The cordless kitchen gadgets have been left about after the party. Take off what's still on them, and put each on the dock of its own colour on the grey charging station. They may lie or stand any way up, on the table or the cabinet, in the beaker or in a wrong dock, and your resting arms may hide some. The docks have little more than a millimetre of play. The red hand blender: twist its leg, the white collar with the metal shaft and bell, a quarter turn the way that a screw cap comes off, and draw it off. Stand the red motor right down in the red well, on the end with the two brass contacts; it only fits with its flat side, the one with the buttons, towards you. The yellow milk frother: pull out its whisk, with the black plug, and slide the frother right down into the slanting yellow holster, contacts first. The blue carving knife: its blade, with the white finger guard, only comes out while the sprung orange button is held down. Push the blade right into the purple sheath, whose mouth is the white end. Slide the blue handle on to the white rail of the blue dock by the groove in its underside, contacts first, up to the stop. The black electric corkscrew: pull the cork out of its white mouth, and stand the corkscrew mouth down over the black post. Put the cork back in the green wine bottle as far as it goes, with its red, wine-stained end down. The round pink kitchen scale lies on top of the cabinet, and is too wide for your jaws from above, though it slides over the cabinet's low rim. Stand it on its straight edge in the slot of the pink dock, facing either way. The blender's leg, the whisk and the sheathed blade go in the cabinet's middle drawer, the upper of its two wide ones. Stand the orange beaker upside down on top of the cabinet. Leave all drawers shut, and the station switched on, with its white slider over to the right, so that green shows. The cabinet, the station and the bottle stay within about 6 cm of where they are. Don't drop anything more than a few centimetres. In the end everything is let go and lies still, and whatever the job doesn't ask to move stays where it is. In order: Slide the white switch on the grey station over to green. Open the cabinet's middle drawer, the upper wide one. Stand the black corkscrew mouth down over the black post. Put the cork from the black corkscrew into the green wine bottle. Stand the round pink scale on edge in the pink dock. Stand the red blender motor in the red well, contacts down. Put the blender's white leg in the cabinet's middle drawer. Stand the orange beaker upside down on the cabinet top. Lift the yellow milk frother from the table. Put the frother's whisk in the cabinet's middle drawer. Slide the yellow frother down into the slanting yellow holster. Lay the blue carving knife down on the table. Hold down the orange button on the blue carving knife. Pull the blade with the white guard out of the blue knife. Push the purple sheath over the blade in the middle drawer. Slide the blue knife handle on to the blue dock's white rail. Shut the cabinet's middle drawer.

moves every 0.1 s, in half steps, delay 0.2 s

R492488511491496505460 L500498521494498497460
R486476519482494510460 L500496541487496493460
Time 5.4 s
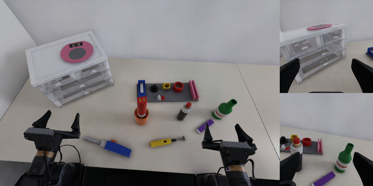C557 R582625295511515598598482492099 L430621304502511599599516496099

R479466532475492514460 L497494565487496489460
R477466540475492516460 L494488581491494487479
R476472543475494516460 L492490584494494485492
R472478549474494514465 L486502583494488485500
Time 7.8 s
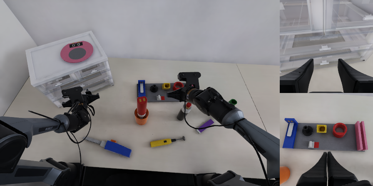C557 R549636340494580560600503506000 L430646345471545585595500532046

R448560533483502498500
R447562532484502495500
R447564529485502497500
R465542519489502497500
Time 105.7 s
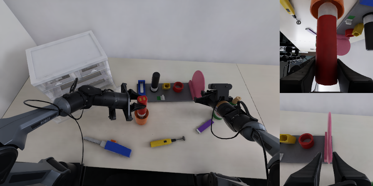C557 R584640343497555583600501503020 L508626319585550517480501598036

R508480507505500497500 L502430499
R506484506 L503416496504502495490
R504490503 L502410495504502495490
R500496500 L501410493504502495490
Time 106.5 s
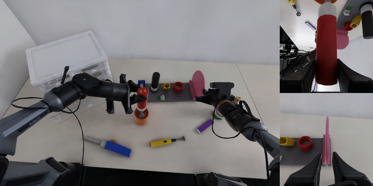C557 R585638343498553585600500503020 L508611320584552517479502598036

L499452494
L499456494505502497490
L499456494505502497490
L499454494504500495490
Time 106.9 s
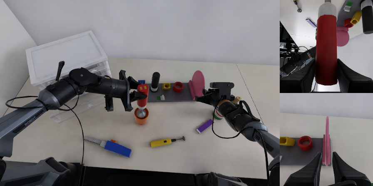C557 R585638343498553584600500503020 L508607320584552516480502598036

L499452494504500495490
L500450496506500494490
L500454496507500496490
L499460494507500496490
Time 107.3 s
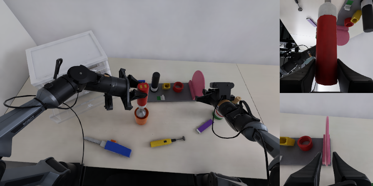C557 R585638343498553584600500503020 L508604320584552516480502598036

L499466494506500494490
L499468494504500495490
L499470494504502495490
L499468494506500494490
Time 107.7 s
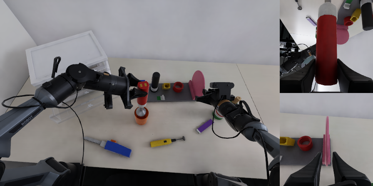C557 R585638343498553584600500503020 L508603320584552517479502598036

L498474496505500497490
L499484498
L500492500
hold
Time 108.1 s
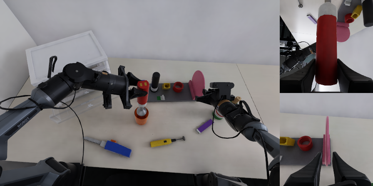C557 R585638343498553584600500503020 L508600319585551517480501598036

hold
hold
R481496499503490494540 L499496498513508502490
R463494495506478485540 L497490495523516505490
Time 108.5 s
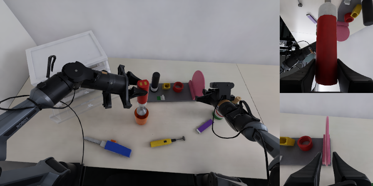C557 R585638343498553584600500503020 L508600319584551517480501598036

R447492491508468477537 L497490495534522508490
R436492487510464472518 L495492496538526511490
R432490485510462469507 L493500499541526512490
R434490484512462468500 L491506500542526514490
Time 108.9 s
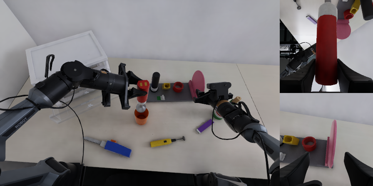C557 R579636343491550586598490516070 L507598318584551515490487599036

R434490484513462470500 L489516504543524515490
R436490483513462470500 L489520504543524515490
R436492483513464470500 L488524507543524515490
R435494481512462468500 L486528508541524516490
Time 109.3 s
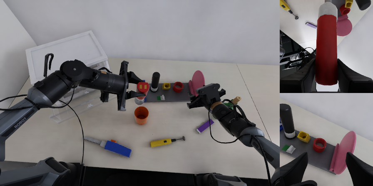C557 R568633341480546587590472535071 L507599317583554514506465594036

R437496480512462468500 L487530509541524516490
R438498479513462470500 L485532510541524516490
R437500477513462470500 L485532510541524516490
R439502476514462467500 L485532510542524518490
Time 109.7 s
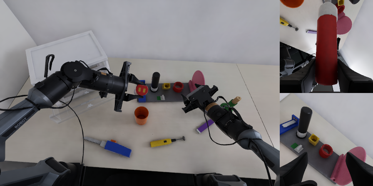C557 R558631338470544585575456549071 L506601317582556514522447582036

R443504475515462469500 L485530510542524518490
R444504474517462468500 L485528510544524517490
R448506472517464468500 L486526512544524517490
R451506472517464468500 L486524512543524515490
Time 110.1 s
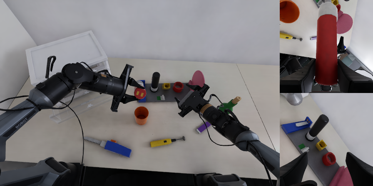C557 R549630335460542581555440558071 L504605317579559514538434564036

R457506471519466469500 L486522512544524514490
R460506469519466469500 L485522510545526516490
R466504466521466468500 L485520510545526516490
R470502466523468467500 L486520512545524516490
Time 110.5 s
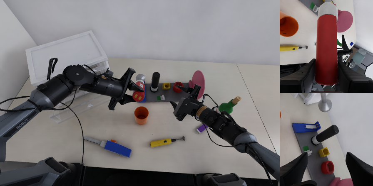C557 R542630331452541577531426559071 L503608317577562515551425542036

R471500464525468470500 L488518511545524516490
R472498461526470472500 L488518511545524516490
R469494456528470473500 L488518511545526516490
R466490450529468475500 L489520509545526516490
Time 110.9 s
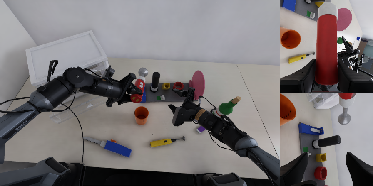C557 R538629326445539574508415552071 L501610318575564518561423518036

R461486446531468478500 L489520509544526517490
R459484443531468481500 L490520510544526517490
R455480443532466483500 L488520511545526516490
R454476445531466485500 L488520511545526516490
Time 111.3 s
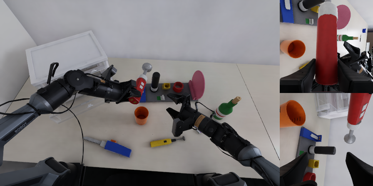C557 R532626318437534570488407535071 L500612318573565520568427492036

R446472457530466488500 L490518510546526518490
R440470467530466488500 L490518510545526519490
R432468492525468488500 L490516510544524517490
R433464514521472488500 L490516510538522515490
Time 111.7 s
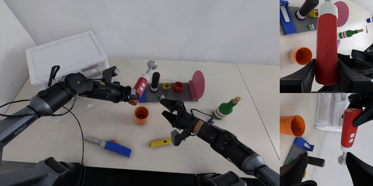C557 R524621311426528562477404515071 L499614318571566523570437466036

R438470525517478489500 L490514510532518512490
R451484527510484492500 L491512509532518512490
R461494528505490493500 L491512509532518512490
R469500526502494495500 L491512509531516510490
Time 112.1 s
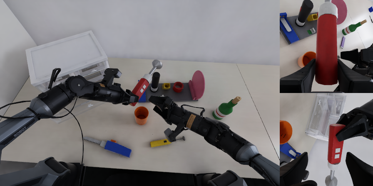C557 R514615314420525554471404501071 L498616318570567525568449447036

R479502516500496496500 L493510508523510508490
R490508510 L491510509526512511490
R496510505 L491510509532516512490
R498512505 L490512510538522515490
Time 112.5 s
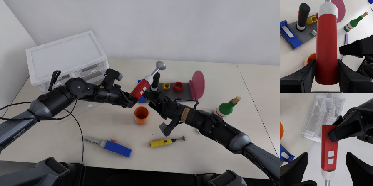C557 R510613317418525552470405498071 L497617319569567527565459436036

R498510505 L490514510542524518490
R498510505 L491514509542524518490
R497508504 L491512509542524518490
R499506503 L490512510542524518490
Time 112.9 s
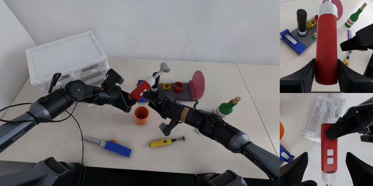C557 R510614317418526552469405498071 L496619319568566530557477421036

L489512509542524518490
L490512508542524518490
L490512508542524518490
L493510508538522515490
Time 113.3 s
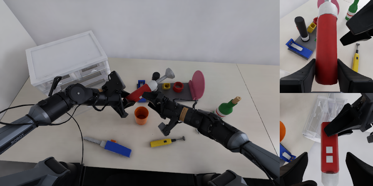C557 R510615317419527552468405499071 L495620319567566534544501410036

L493508508536520515490
L495506507523510508490
L497504506512502505490
L497502506
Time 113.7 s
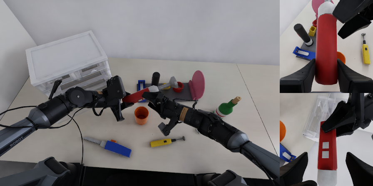C557 R510615317419527552468405499071 L494621320567565537530522407036

L497502506
L496502505
L497502506
L496504505
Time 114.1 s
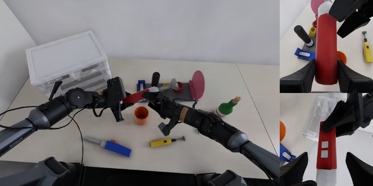C557 R510615317419527552468405499071 L494621320567564538530523407036

L496504502
L498504501
hold
hold
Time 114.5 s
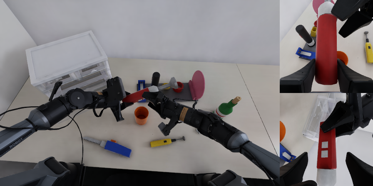C557 R510615317419527552468405499071 L494621320566564539531523408036

hold
R490502510
R480504518499500503500
R482504517
R483504514
R483502511501500502500
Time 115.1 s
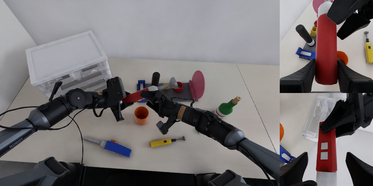C557 R508616319419527552469405501071 L494621320566564539531524408036

R483502511
R489502509
R489502509
R489504509
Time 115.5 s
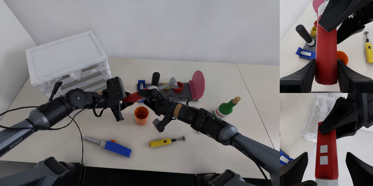C557 R505616321418526552470405501071 L494621320566564539531524408036

R487504509
R489502509
R491500505
R496500502
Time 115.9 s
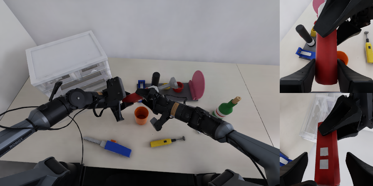C557 R503617322418526552470405501071 L494621320566564539531524408036

R498500501503500501460
R500500500503500501460
R499498498503500501460
R498498496502498499460
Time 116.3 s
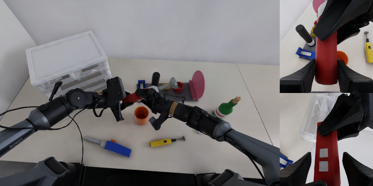C557 R503617323419526552470405501044 L494621320566564539532524408036

R500498496502498499460
R498498496500498500460
hold
hold
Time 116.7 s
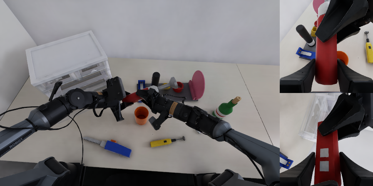C557 R503617323419526552470405501044 L494621320566564539532524408036

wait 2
L499502498500502500522
R499496498501500502490 L499502498500502500522
R500494500 L499502498500502500518
R501492502 L499506498
R501490502 L490498494
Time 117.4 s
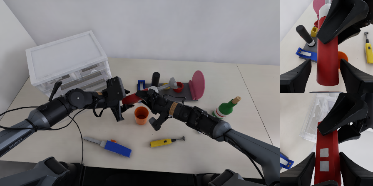C557 R502618322419527551469405501043 L494621320566564539532523408056

R501490502 L478490489
R501490502 L467480482
R501490502 L460476474
R499492503 L464480472496502505500
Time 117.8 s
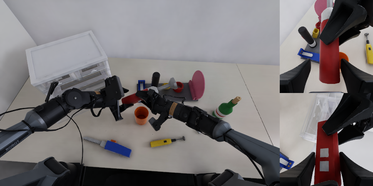C557 R502618322419527552469405501043 L492618320567562541533525409056

R499492503 L469486473496502505500
R508496507494508506490 L480498481494502506500
R518500513483516511490 L489506488494504506500
R522500520475524516490 L495512491496504505500
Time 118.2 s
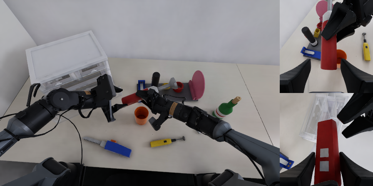C557 R503617323419526552471404502043 L487613317567562541533525409056

R522502524467530518490 L496512493496504505500
R522502527464532518490 L497512495496502505500
R517500527465532519490 L497512495
R513494527465530519490 L497510495
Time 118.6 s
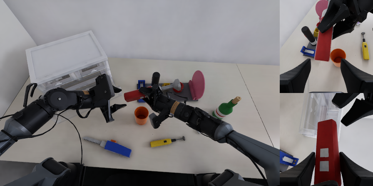C557 R506617326425527560481404519043 L487613316567563540532524409056

R510488526466530521490 L498508496
R506488524464530522490 L499506498
R505488522463530520490 L500504500
R503490521463530520490
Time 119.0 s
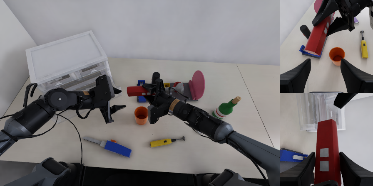C557 R508617330433532567495408539043 L486614316566564539531524408056

R504492520462530519490
R505492522465530519490
R505494522465530519490
R505494522467530518490
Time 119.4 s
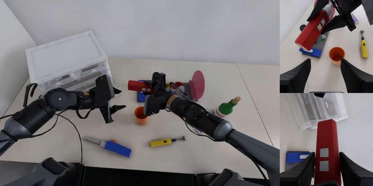C557 R509615334442539571513418556043 L486614316566564539531524408056

R505496522466532517490
R506498524467534518490 L511500499492494490489
R508500523468534517490 L520498498486486483489
R509500525470534516490 L527496499479478475494
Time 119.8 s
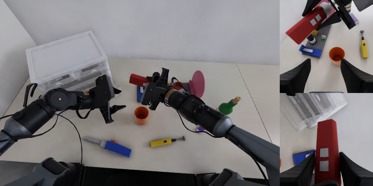C557 R510613337450547573533433566043 L486614316566564539532523408052

R508502523469532515490 L532496500475474471500
R507504521468532517490 L532496500472472470500
R508506518467532518490 L532494500471472468500
R508506518467532518490 L532494500473472467500
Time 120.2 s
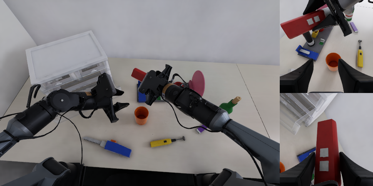C557 R512612340459554573552448568043 L491612316570560540545507411046

R511506519467532518490 L530494501473472467500
R511506519467532518490 L530494501474470469500
R513508520467534518490 L529492502472470470500
R513508520467534518490 L528492501472472470500
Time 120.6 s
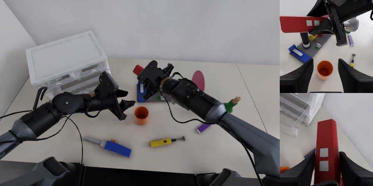C557 R512612343464563569568467565043 L496611316573553543557486419046

R513506520467534518490 L528492501471472468500
R516504521467534518490 L528494501471472468500
R516504521468532520490 L527494503471472468500
R515504519468532520490 L525494504474472469500
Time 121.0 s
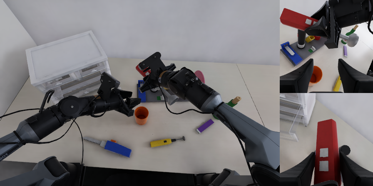C557 R514612345469571563582487555043 L501609316575548546564464432046

R515506519467532518490 L524496503474472469500
R516506516468530517490 L523496504472470470500
R515508515469528515490 L521498505472470470500
R512508509480520509490 L521498505472470470500
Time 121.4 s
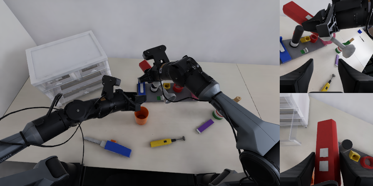C557 R515612348470577556591506541043 L505607316576542551565444449046

R509508504489512504490 L522498506475472471500
R508508502495506498490 L522496506475472471500
R507506505 L522494506475472468500
R507506505 L523488508476474465500
